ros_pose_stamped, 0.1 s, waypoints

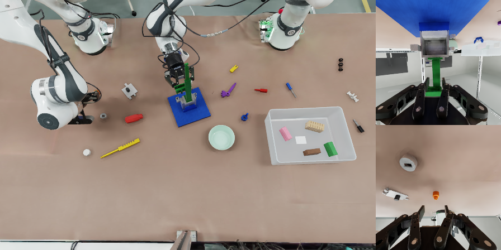R 349 -462 82, -71 -2 -71, 3 -100 -1, 57. L 384 10 166, 94 35 0, -35 94 1, 38. Camera 871 50 1022, -35 -4 -94, 0 100 -4
right_pose: {position: {x: 0.3493, y: -0.4618, z: 0.0819}, orientation: {x: 0.923, y: 0.016, z: -0.384, w: 0.004}}
right_gripper: {position: 0.0573}
left_pose: {position: {x: 0.3836, y: 0.0104, z: 0.1661}, orientation: {x: -0.125, y: 0.696, z: 0.129, w: 0.695}}
left_gripper: {position: 0.0375}

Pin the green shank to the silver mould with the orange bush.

right_pose: {position: {x: 0.3252, y: -0.4627, z: 0.0443}, orientation: {x: 0.924, y: 0.012, z: -0.382, w: 0.005}}
right_gripper: {position: 0.0572}
left_pose: {position: {x: 0.3837, y: 0.0104, z: 0.1666}, orientation: {x: -0.127, y: 0.696, z: 0.127, w: 0.695}}
left_gripper: {position: 0.0378}
